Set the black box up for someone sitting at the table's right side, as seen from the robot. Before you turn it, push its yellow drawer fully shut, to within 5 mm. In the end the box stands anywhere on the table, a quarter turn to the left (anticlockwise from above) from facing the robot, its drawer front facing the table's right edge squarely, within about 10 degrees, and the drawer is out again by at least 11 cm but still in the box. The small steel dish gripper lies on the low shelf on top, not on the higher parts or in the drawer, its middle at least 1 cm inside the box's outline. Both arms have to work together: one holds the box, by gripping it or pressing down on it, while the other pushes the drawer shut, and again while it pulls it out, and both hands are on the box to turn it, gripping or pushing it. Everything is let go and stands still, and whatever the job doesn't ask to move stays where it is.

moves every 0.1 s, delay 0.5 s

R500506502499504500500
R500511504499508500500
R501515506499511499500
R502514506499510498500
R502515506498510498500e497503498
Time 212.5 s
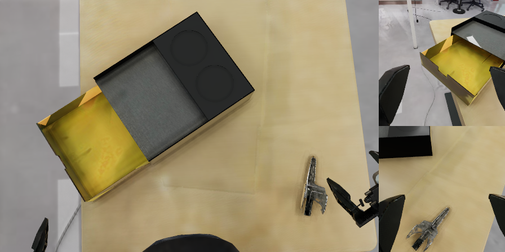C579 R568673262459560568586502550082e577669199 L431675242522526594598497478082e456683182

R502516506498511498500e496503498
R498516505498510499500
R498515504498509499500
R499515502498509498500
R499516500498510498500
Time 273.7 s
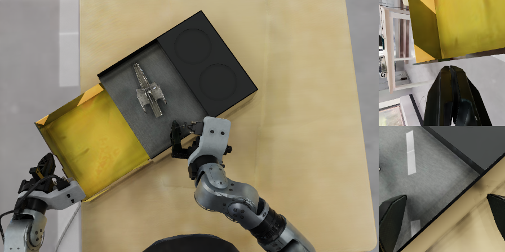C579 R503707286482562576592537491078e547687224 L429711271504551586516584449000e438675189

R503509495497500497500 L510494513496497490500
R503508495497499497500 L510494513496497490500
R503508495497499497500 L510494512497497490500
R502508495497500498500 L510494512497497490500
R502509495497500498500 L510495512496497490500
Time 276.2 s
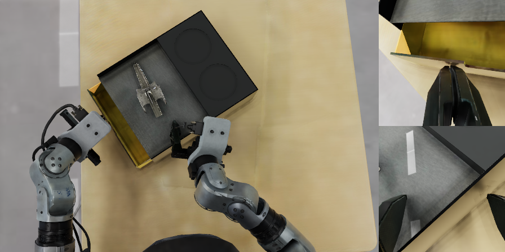C579 R503707286482562576592537491078e547687224 L457710291538567564566529431000e444683215

R503509495497500498500 L502494508
R503509495497500497500 L502494508501498498500
R502509495496500497500 L502494508500498498500
R503509495496500497500 L501494508
R503508495497500497500 L501493507501498498500
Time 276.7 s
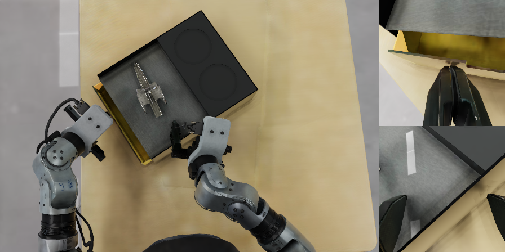C579 R503707286482562576592537491078e547687224 L459711292541567563568524431000e445683218

R503508495497499497500 L502493507501499498500
R503508495497499497500 L502493508501499497500
R503509495497500498500 L502493508
R503509495497500497500 L502494508501498498500
R503508495497500497500 L501493507
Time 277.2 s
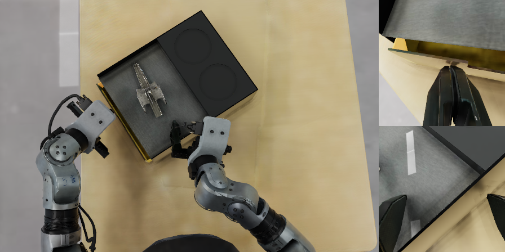C579 R503707286482562576592537491078e547687224 L461711294542567562569520431000e446683220

R502509495496499497500 L500493507
R503508495496500497500 L499493506
R503508495497500497500 L499493506
R502509495497499498500 L499493506
R503509495497499498500 L499493506
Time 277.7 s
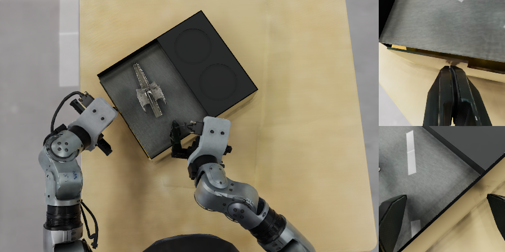C579 R503707286482562576592537491078e547687224 L462711295544566561570517431000e447683222

R502509495497500498500 L499493505
R502509495496500498500 L500494504
R503509495496500497500 L500495503
R503508495497500497500 L500495503
R502508494497499497500 L500496502
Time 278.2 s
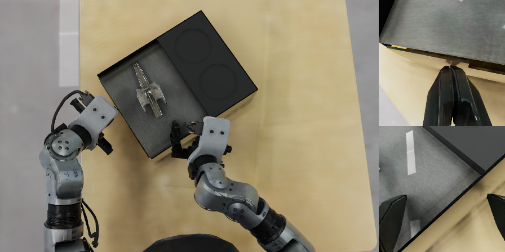C579 R503707286482562576592537491078e547687224 L462711295543567561571517431000e447683222

R503509494497499497500 L500497501
R503509495497500497500
R502508495496500498500
R503509495496500497500
R503509495496500497500
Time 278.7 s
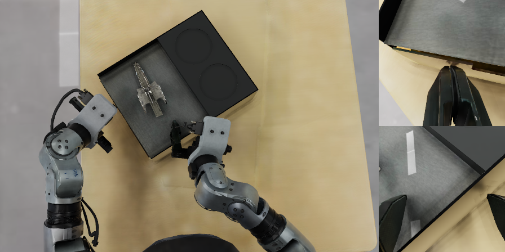C579 R503707287482562576592537491078e547687224 L462710296543566562571518432000e447683223

R502508494497499497500 L497496499499499500500
R502507494497499497500 L493491499498498500500
R502507494497499497500 L489488499497497501500
R502506495496500498500 L487492498496496501500
R502506495496500498500 L486495499495495502500
R502506495496500498500 L487495502495494502500
R501506494497499498500 L487494504494494502500
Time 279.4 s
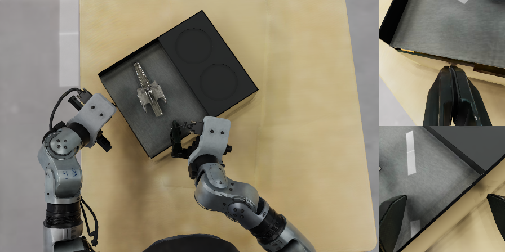C579 R503707287482562576592537491078e547687224 L462708297543565563571519432000e447682223

R501505495497499498500 L488496503494494502500
R501505495497499498478 L488500505493494503500
R501504495497500498478 L489501507493494503500
R502505495497500498486 L489501509493494503500
R502505496497500498494 L488503507494494503500
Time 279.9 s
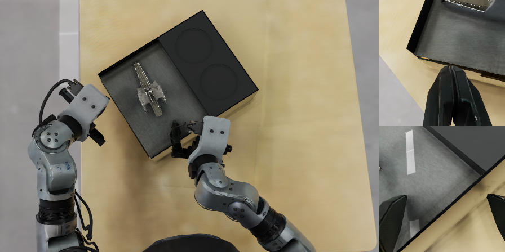C579 R503707287483563576593536491078e547687224 L460700299541566563573519434000e445679226

R502505496497500498495 L489504508494494503500
R502505496497500498500 L490504510494494503500
R502504496497500498500 L491504512493494503500
R502504496497500498506 L492506510493494502500
R502504497497500498500 L493508510493494502500
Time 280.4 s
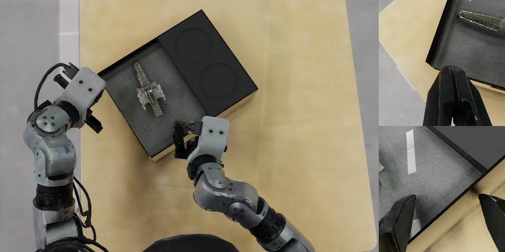C579 R502706286482563576593537491061e547687225 L458695304537569563575518436000e445674234

R502503497497500498500 L495509511494494503500
R502503497 L495509512494494503500
R502503497 L495509510495494503500
R502502497 L496512509495495503500
R502502497 L498516509495495503500
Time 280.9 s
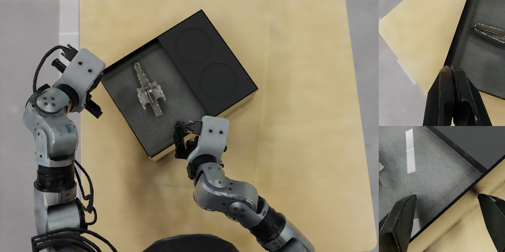C579 R503706286482563575593536491059e547687225 L458693310533572561577516439000e448670240

R501501498 L499517509496496504500
R501501498 L499517507496496504500
R501500498 L497518505497497503500
L496520503497497503500
R501499499 L496522502497498502500
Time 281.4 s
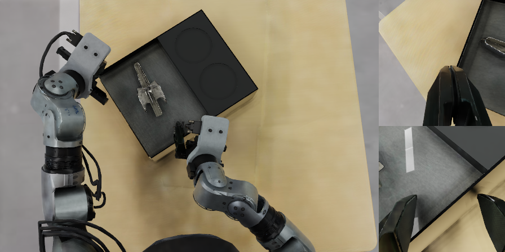C579 R503706286483564575593535491058e547686225 L460695316530575560580515442000e452666245

L497519502498498502500
R504499499500500499490 L497515493498501501500
R507499499500499499490 L497512484497504501500
R509498499500498498492 L498509478497506501500
R510498500500497498494 L498509477496506501500
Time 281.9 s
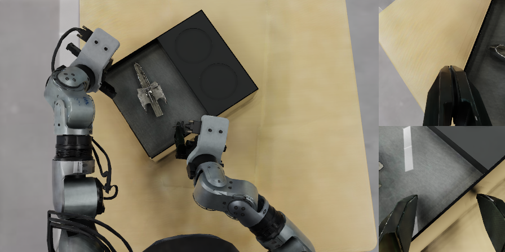C579 R503706286483565574594534491057e547686226 L461700320527576559580516443000e455665248

R510498500500498498500 L499509477497507501500
R508499500 L499509482496504500500
R508499501500499499490 L501510481496503500500
R509499501500499498491 L502511479496503499500
R510499501500498498492 L503511477496504499500
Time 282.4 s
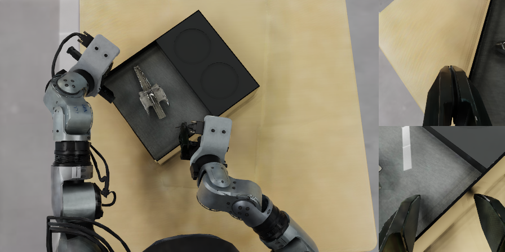C579 R505705285483566574595532493050e549686226 L461702317530574560577519439000e453668245

R510498501500498498494 L503511476496504499500
R510498501500498498500 L504512475495504499500
R507499501 L503512480495503499500
R508499502500498499491 L504512480494502498500
R509499502500498499492 L504513478494503498500
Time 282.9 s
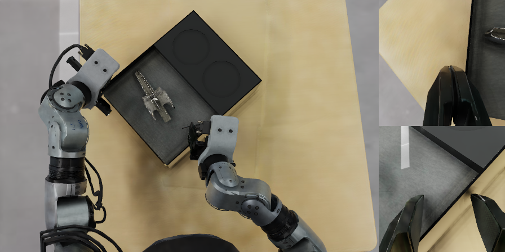C579 R509705285484566574596529495044e552685226 L461701311534573559571521433000e450672240

R511499503501498498494 L505513475494504498500
R509499502500497498500 L505513475495504498500
R508499502 L505512477495503498500
R509500503500498499492 L506512477495503497500
R509500504500498499492 L507513477495503497500
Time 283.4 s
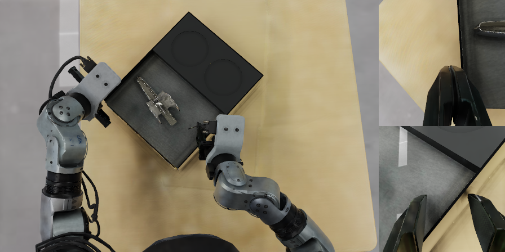C579 R513704286484566573597526497037e555684226 L463701305538572558567522429000e447675235

R510500504500497498494 L508513476495504497500
R509500504500497498500 L509512475495505498500
R507500503500497499500 L509512478494504498500
R507500503500497499492 L510511478494504498500
R507500504499497499493 L511512477494504497500
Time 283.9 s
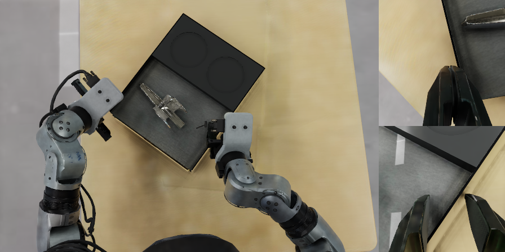C579 R517704287485566573598522501031e559683227 L464701299542571557563523426000e445678229

R507500504499496498494 L512512476494505497500
R506500504499496499500 L512512476495505497500
R504500503499497500500e502499500 L510512479494504498500
R504500504499497500493 L511511480495504498500
R505501505500496499494 L512510479495504498500
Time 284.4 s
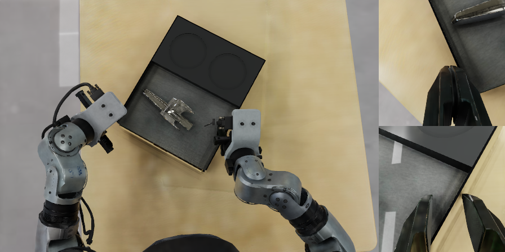C579 R522704289485566574598518504026e562681227 L467701293545570556559523423000e444680224

R506501505500495499495 L514510477495506497500
R506500506500496499500 L515510477495506497500
R503501504499497500500 L512510482495505497500
R503501504499497499493 L513509482495504498500
R503501505499496499493 L514510482495504498500
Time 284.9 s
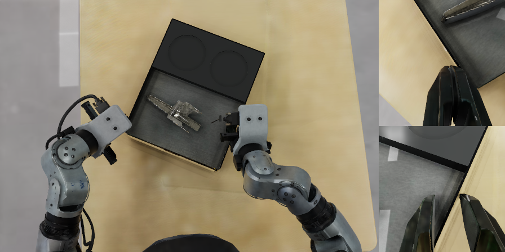C579 R525703290486567573599514507021e565679228 L470701288548569554556524421000e444681220

R504501506499496499494 L517510480496505498500
R504501506499495499500 L517510480496505498500
R501501503499496500500 L513509483496504498500
R501501504499496500494 L514508484496504498500
R501501505499496500494 L515508484496505498500
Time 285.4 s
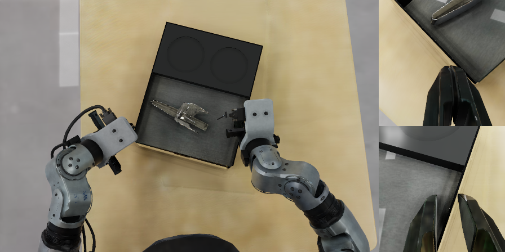C579 R529703293486567573599510510017e567677230 L474702283552568552552523418000e444682217

R502502506499495499495 L518508482496505498500
R502502506499495499500 L518508482496505498500
R499502504499496501500 L514508485496504498500
R498502503499496501500 L513508487497504498500
R498502503499495501500 L513508488497504498500
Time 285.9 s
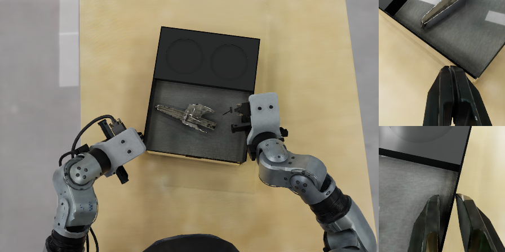C579 R532703296487567573599506513013e569675231 L478702278555567550548523416000e444684214

R498502504499495500500 L515508487497504498500
R498501504499496500500 L515507487497504499500
R498501504499496501500 L513507488497503499500
R497501503498496501500 L511507489497503499500
R496501502498496501500 L510507490496502499500
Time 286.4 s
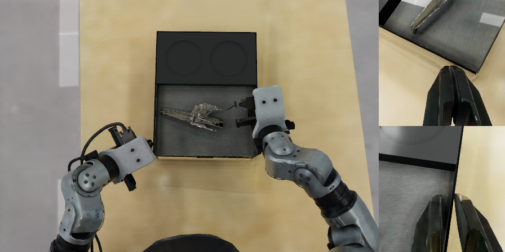C579 R534703299487567573599502516011e570673233 L483702275559566547545522413000e445684212

R495502501498495502500 L509507491497502499500
R495502501499495502500 L509507491497502499500
R495502501499494502500 L509507491497502499500
R494501500498494502500 L508507491497502499500
R494501500498495503500 L508507492497501499500
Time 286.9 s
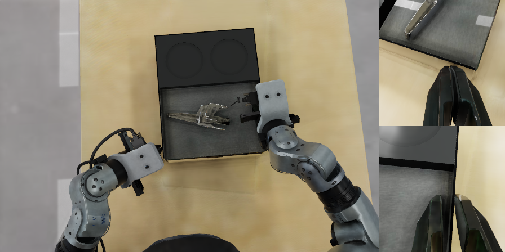C579 R536703301488567573598499517011e571671235 L487702273561565545541522412000e446685212

R494501500498495503500 L507507492497501499500
R493501500498495503500 L507507492496501500500
R493502499498495503500 L507507492496502500500
R493502499498495503500 L507507493496502500500
R493501499499495503500 L507507493497502499500
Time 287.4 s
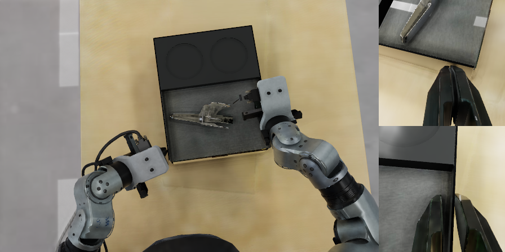C579 R537703302486567573598498521010e571670235 L489702271562565544540522411000e447685211

R493502499498495503500 L507506493497501499500
R493502499498495503500 L507506493497501499500
R493502499498494503500 L507506492497501499500
R493502499498494503500 L507506493497501499500
R493502499498495503500 L506506493497501499500
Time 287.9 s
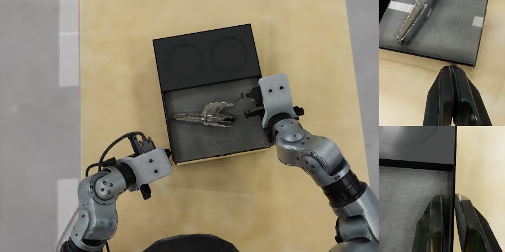C579 R538703304484567573597498524010e572669236 L491703271563565543538522410000e447686212

R492502498498496503490 L505507494
R492502497498496503490 L504507494
R490501495497496503500 L503507494
R489501495497496503500 L501506496
R489501495497496503500 L501506496
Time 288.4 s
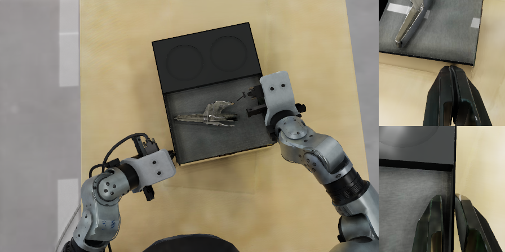C579 R538703305482567572596497527010e572668236 L493702270564564542538522410000e448686212

R489501495497496504500 L501506496
R489501495498496504498 L500506497
R489501495498496504498 L500505497
R489501495498496504498 L500505497
R489501495497496504498 L500505497
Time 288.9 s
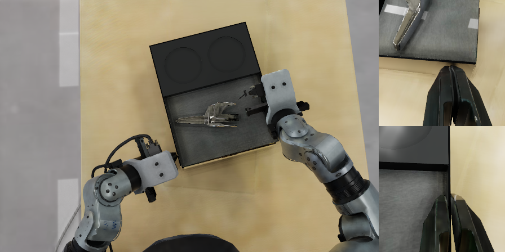C579 R539703305483567573596497526003e573668237 L494703269565564541536521409000e448686212

R489501495497496504498 L500505497
R489502495497496504498 L500504497
R489501495497496504498 L499503498
R489501495498496504498 L499502499
R489501495498496504498 L499502499
R488500495497492504498 L503502495500501500500
R486500495497488504498 L507501491500503500500
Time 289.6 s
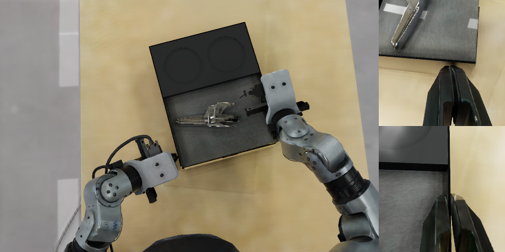C579 R539703305483567572596496526003e573667237 L495704268565564540536520409000e449686211

R485500495497484503498 L511499488501504501500
R486499496498485503498 L510497490502504501500
R485499496498485503498 L511497490502504500500
R484499496498484504498 L511497490502504500500
R483499495498483504498 L512497489502505500500
R485499495497486504498 L509497493502503500500
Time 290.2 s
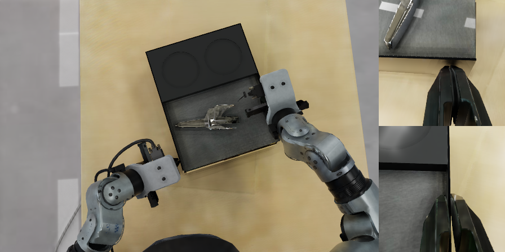C579 R538703305478567571595497532002e573666237 L496705266566565538535518408000e449687210

R483499495497485504498 L509497494502503500500
R482500494497483503498 L510497493502504500500
R481500494498481503498 L512497492502504500500
R480500493498481503498 L513497492503504500500
R479500493497480504498 L513497493503504500500
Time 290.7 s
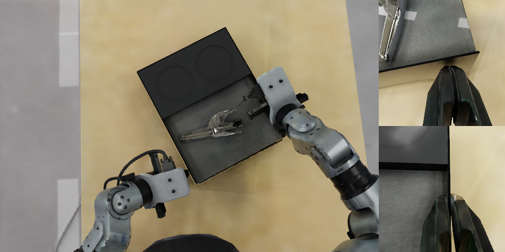C579 R536703305466568565587497550002e574663239 L501705259568566532528517406000e449687208

R480500493497481503498 L511497494503504500500
R479500492497480503498 L512496495503504500500
R478500492497479503498 L512496496504504500500e508503501
R480500492497482503498 L509497499503503500500e508504501
R480500491497483503498 L509497499504503500500
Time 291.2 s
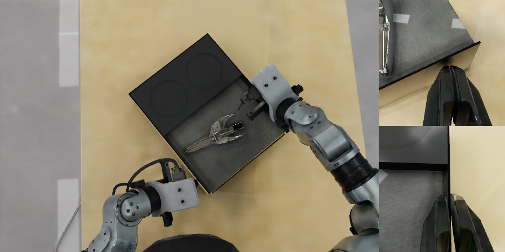C579 R532703306454568557576497565002e574661241 L505705255570566527522516404000e450687208

R479500490497482503498 L510498499504503501500
R479500490497482503498 L511498499503503501500
R478500489497481502498 L512498500503503501500
R478500489498481502498 L512499500503503500500
R478500488497481502499 L511499501503503500500
